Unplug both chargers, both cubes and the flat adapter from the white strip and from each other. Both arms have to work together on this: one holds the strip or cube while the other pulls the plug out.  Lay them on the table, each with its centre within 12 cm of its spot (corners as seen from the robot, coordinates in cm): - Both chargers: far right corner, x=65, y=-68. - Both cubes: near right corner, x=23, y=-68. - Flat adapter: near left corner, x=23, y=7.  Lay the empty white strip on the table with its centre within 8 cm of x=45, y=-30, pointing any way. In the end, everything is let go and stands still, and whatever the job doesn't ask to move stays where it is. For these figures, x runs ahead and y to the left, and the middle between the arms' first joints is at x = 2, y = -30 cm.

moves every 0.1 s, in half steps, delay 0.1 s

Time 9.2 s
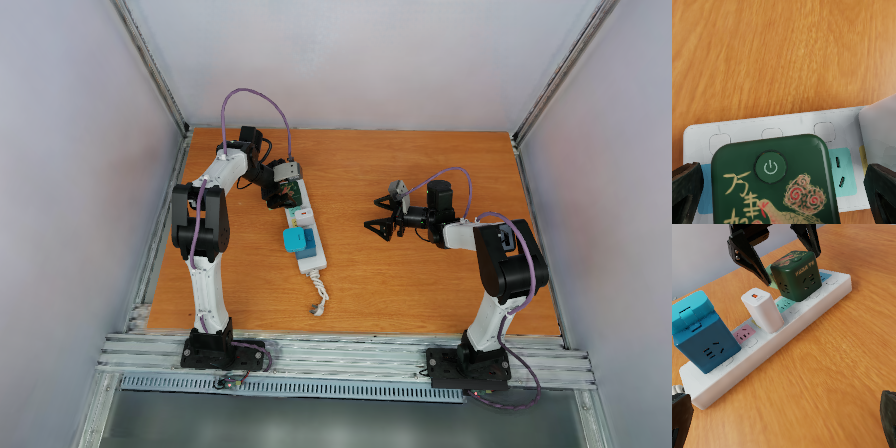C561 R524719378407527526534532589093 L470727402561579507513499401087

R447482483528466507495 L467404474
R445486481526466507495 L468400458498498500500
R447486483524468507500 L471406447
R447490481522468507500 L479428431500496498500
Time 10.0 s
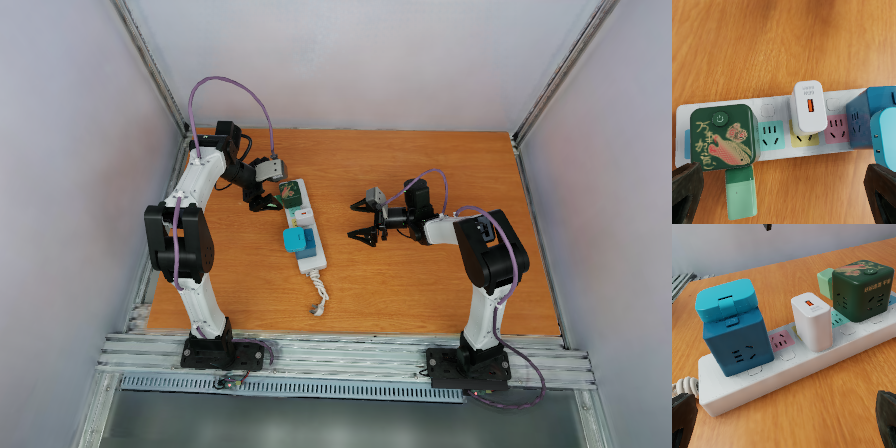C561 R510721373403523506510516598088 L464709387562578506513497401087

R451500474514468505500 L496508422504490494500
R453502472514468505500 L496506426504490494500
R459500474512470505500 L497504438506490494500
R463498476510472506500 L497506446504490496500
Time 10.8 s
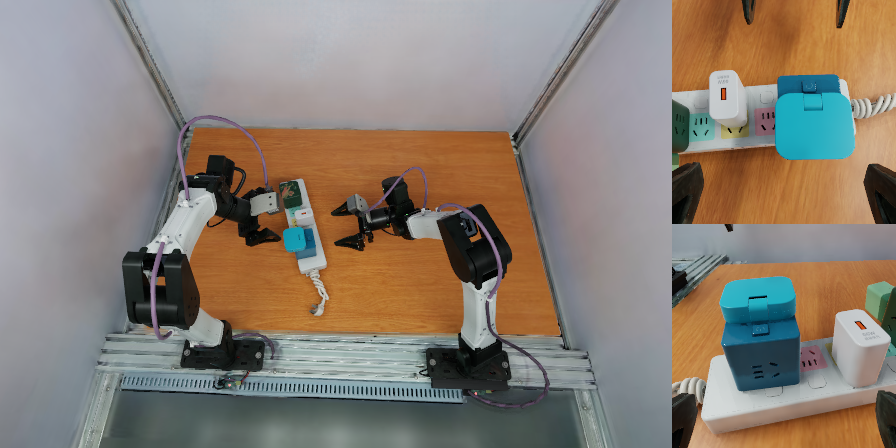C561 R500724369403524490491506599088 L464709365565576509515499401087

R479494483504484506500 L497510478498492498500
R481494485502484506500 L497510480498492498500
R479492485504484506500 L497510478498492498500
R479490487504484506500 L497510478498492498500
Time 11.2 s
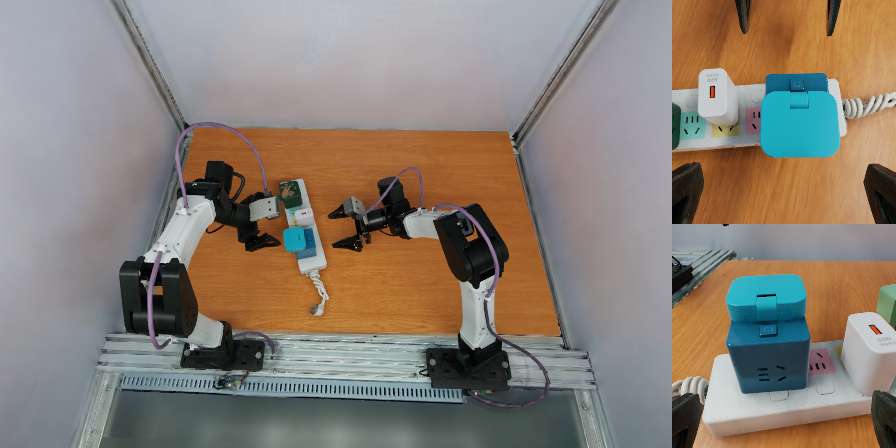C561 R498724367404524487487504599084 L464710362565575510516500401087

R481490487502484506500 L497508480498492498500
R485490489500486506500 L497508488498492498500
R489490489500488506500 L498510492496492498500
R491490488500490506500 L498512496496492498500
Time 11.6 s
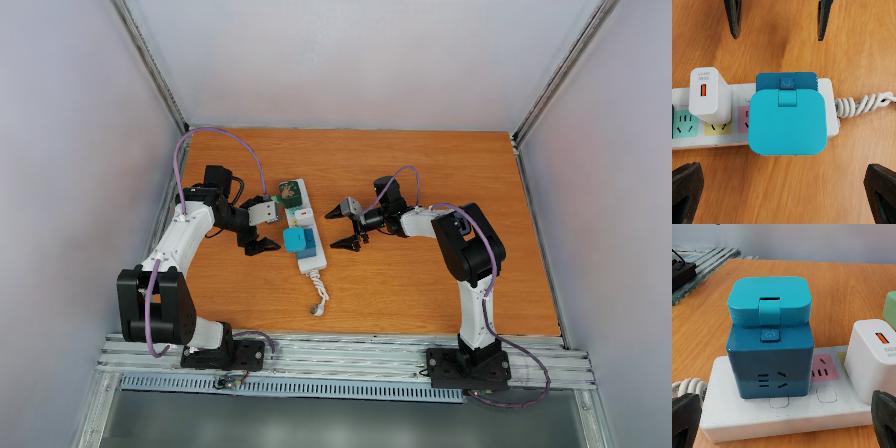C561 R496725367404524485485502599084 L464709360565575511517500401087

R491488488498490506500 L498512496496494498500
R492488490498490506500 L498512496496494498500
R494490492498490504500 L498512496496494500500
R496492494500494504500 L496510496498494500500
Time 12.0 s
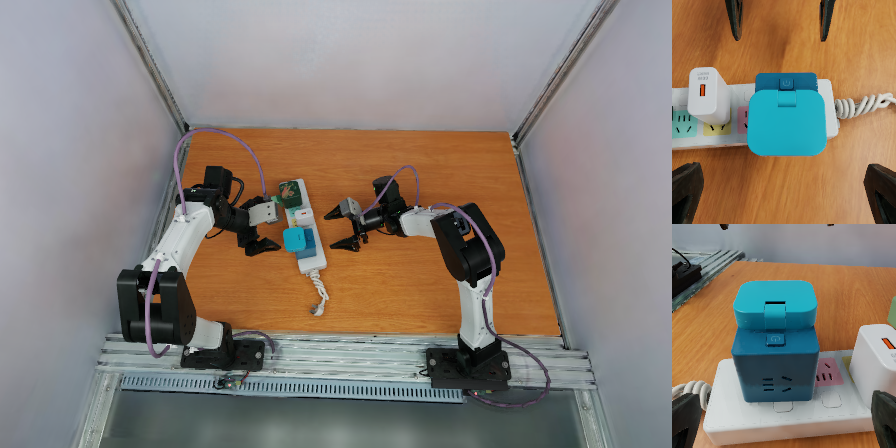C561 R496724366404523482482502598084 L464710360566575511517499402087

R500496496 L496504500
hold
hold
hold
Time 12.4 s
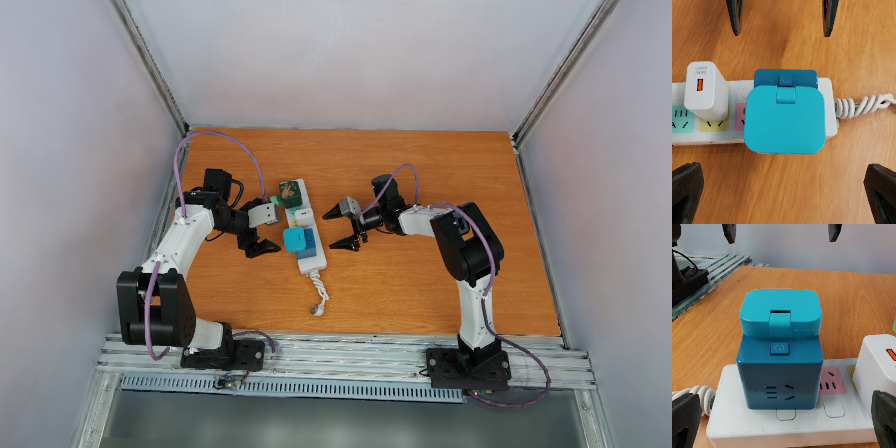C561 R495723366404522480480502598084 L463711360566574512520499402087

hold
hold
R482520493 L518516501
R461536486 L534532504500502500500
R443546481 L548546508
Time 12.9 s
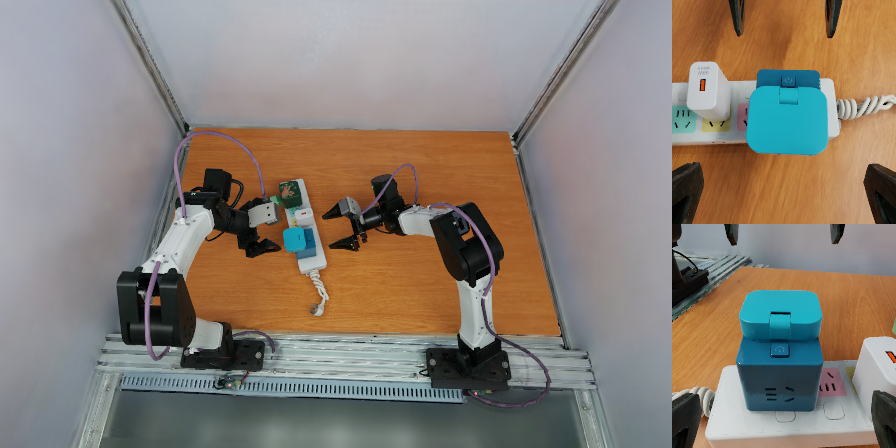C561 R494723365404521479479501598084 L464711360566574513520499402087

R439550483 L551550512
R446538497500508496500 L543548518
R456524508502510498500 L533546520
R471514515504512498500 L521536519
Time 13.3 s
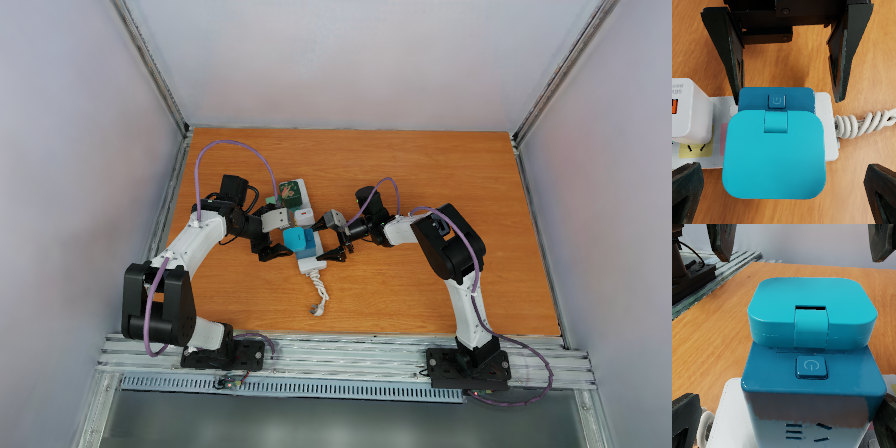C561 R485730360405521475475503597084 L471717359567573511518498402087

R473508517504510498500 L517532517500498506500
R473504517504510500500 L515530513500500506500
R473504517504510500500 L514532509500500506500
R473504515504508500500 L514534505498500506500
